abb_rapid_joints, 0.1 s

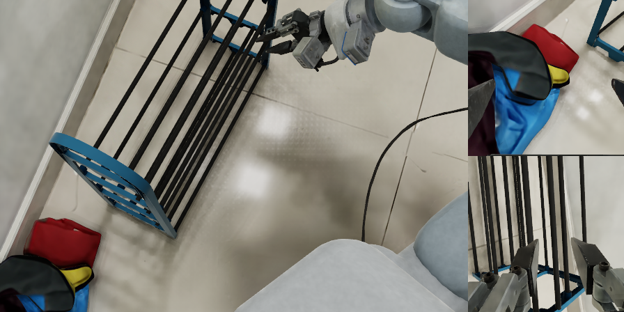R joints 8 3 -59 103 -1 23 -30, 486 -304 425, 50 53 -69, 64 31 71, 32. L joints 116 -61 -48 -113 -24 9 18, 302 333 234, 77 -23 -59, -27 -96 1, 101. Camera 106 47 1455, 22 -16 -96, -59 -81 0
T_ROB_R: MoveAbsJ [8.4,2.7,-58.8,103.5,-0.5,22.7,-29.7], vmax, fine, tool0;
T_ROB_R: g_MoveTo 31.8;
T_ROB_L: MoveAbsJ [116.3,-60.7,-48.5,-113.3,-24.4,9.4,18.4], vmax, fine, tool0;
T_ROB_L: g_MoveTo 101.4;

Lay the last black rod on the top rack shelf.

T_ROB_R: MoveAbsJ [8.6,2.8,-58.7,103.7,-0.4,22.8,-29.8], vmax, fine, tool0;
T_ROB_R: g_MoveTo 32.3;
